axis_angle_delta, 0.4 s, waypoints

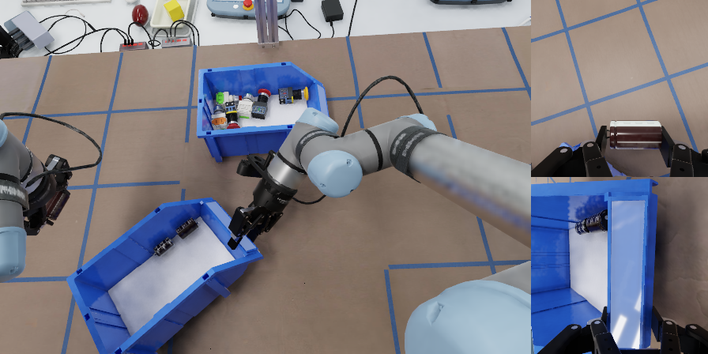R 364 76 80, -58 56 -59, 27 -54 -79, 52. L 409 409 230, 8 28 -96, 95 -32 -1, 58. Camera 184 -19 814, 41 5 -91, -2 -100 -6

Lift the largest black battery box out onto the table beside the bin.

right position: -0.9 -0.9 -2.7; rotation: 0.74 -0.67 0.00 9.5; gripper: 1.8
left position: -0.3 9.1 -8.8; rotation: 0.29 -0.11 0.95 14.8; gripper: 1.8
